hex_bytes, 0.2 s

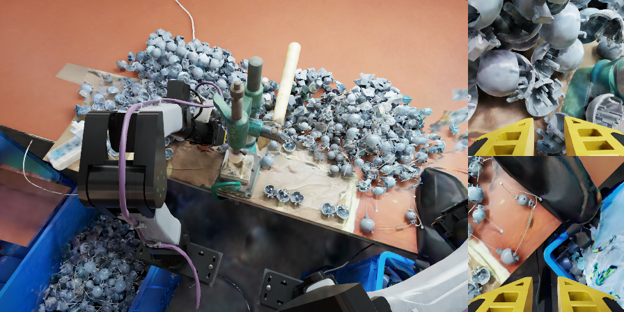R 408 494 94, 36 91 19, 45 0 -89, 13. L -47 653 405, 55 79 27, 82 -45 -36, 18. Camera 702, 0 88 47, 100 0 0

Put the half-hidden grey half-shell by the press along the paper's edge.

800800800800800800DCB7FB8058437FD7F97FFCE6
